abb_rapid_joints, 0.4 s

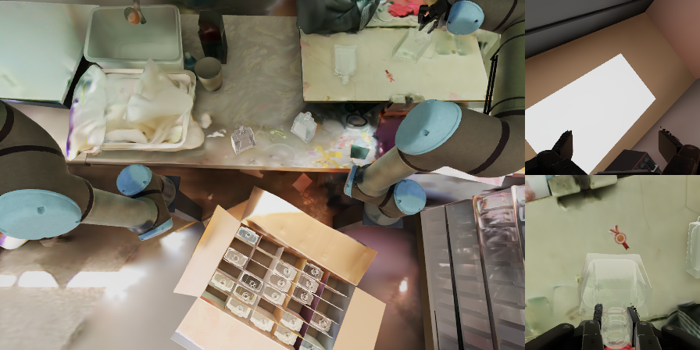R joints 71 -91 93 -112 -88 -6, 583 -517 361, 32 -6 -94, 19 98 0, 28. L joints 209 -84 -3 -83 29 -151, -300 256 1106, -54 -84 8, -70 39 -60, 88. Camera -218 11 1063, 30 2 -96, 6 -100 0
T_ROB_R: MoveAbsJ [71.5,-91.1,93.0,-111.6,-87.8,-6.3], vmax, fine, tool0;
T_ROB_R: g_MoveTo 27.7;
T_ROB_L: MoveAbsJ [209.3,-83.9,-3.2,-83.3,28.8,-151.3], vmax, fine, tool0;
T_ROB_L: g_MoveTo 87.6;

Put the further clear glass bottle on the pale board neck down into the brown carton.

T_ROB_R: g_MoveTo 0.0;
T_ROB_L: MoveAbsJ [211.3,-78.5,-27.9,-84.8,44.3,-153.8], vmax, fine, tool0;
